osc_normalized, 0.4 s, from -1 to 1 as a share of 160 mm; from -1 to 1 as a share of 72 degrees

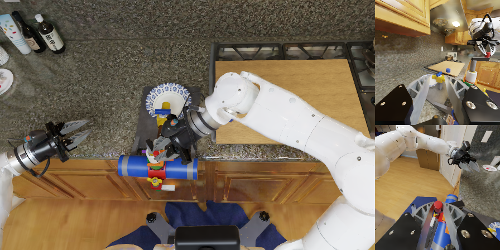R 306 134 296, -23 75 -62, 95 30 0, 15. L 428 366 256, 53 -85 -4, -85 -53 1, 32. Camera -12 0 1031, 49 6 -87, 0 -100 -7

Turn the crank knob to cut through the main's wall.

[0.227, -0.140, 0.013, 0.001, -0.001, -0.002, 0.82, 0.000, 0.000, 0.000, 0.000, 0.000, 0.000, 0.23]
